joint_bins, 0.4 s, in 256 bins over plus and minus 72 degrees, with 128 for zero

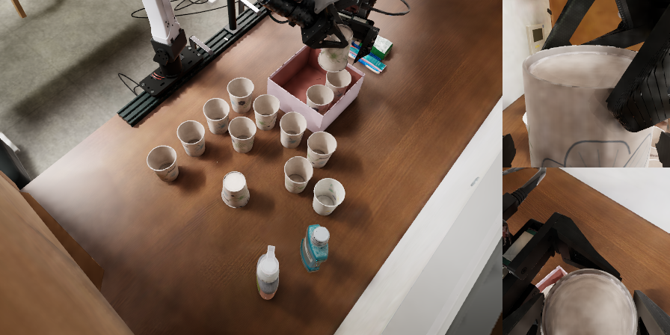R joints 16 87 80 -32 -22 -17, 405 -73 302, 59 55 -59, 68 -73 0, 53. L joints -23 111 62 46 53 1, 406 -68 250, 24 -97 -2, -97 -24 3, 92. Camera 665 -661 871, -30 35 -89, 76 65 0

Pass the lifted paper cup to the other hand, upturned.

128 128 128 128 128 128 128 128 128 128 128 128 128 213
